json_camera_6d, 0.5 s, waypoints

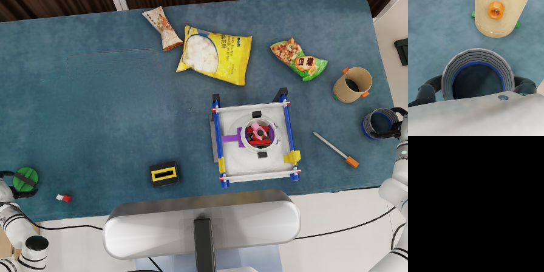R 566 -40 1111, -47 -23 85, 66 -73 17, 91, tips -2 78 138, -10 159 146, -18 69 92, -34 75 80, -50 77 69. L -540 142 1044, 28 -22 93, -84 -53 13, 84, tips 2 79 136, 15 153 146, 21 69 88, 37 74 78, 53 78 69. Camera 1119, 0 -23 -97
{"right": {"position": [0.566, -0.040, 1.111], "rotation": [-0.582, -0.643, -0.498, 0.662, -0.730, 0.168], "gripper": 0.091, "thumb": [-0.002, 0.078, 0.138], "index": [-0.010, 0.159, 0.146], "middle": [-0.018, 0.069, 0.092], "ring": [-0.034, 0.075, 0.080], "little": [-0.050, 0.077, 0.069]}, "left": {"position": [-0.540, 0.142, 1.044], "rotation": [-0.471, 0.817, 0.333, -0.836, -0.533, 0.127], "gripper": 0.084, "thumb": [0.002, 0.079, 0.136], "index": [0.015, 0.153, 0.146], "middle": [0.021, 0.069, 0.088], "ring": [0.037, 0.074, 0.078], "little": [0.053, 0.078, 0.069]}}

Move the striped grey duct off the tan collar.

{"right": {"position": [0.567, -0.041, 1.110], "rotation": [-0.572, -0.645, -0.507, 0.665, -0.727, 0.174], "gripper": 0.088, "thumb": [-0.002, 0.078, 0.138], "index": [-0.010, 0.159, 0.146], "middle": [-0.018, 0.069, 0.092], "ring": [-0.034, 0.075, 0.080], "little": [-0.050, 0.077, 0.069]}, "left": {"position": [-0.578, 0.149, 1.069], "rotation": [-0.408, 0.857, 0.314, -0.881, -0.460, 0.109], "gripper": 0.091, "thumb": [0.002, 0.081, 0.135], "index": [0.015, 0.153, 0.146], "middle": [0.020, 0.069, 0.088], "ring": [0.037, 0.074, 0.078], "little": [0.053, 0.078, 0.069]}}
